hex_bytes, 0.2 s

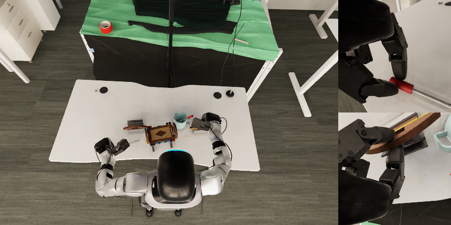R 222 1046 508, -26 96 -6, -7 4 100, 10, tips 5 75 128, 3 93 124, -44 44 62. L -300 1103 383, 9 100 3, 38 -1 -92, 11, tips 18 -72 127, 17 -86 130, -33 -36 59. Camera 1129, 2 87 50, 100 -2 0

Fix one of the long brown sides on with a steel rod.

8347F9784800800800FFF8008008008008008008008008008218006A58007F67FAFFF800800800800800800800800800
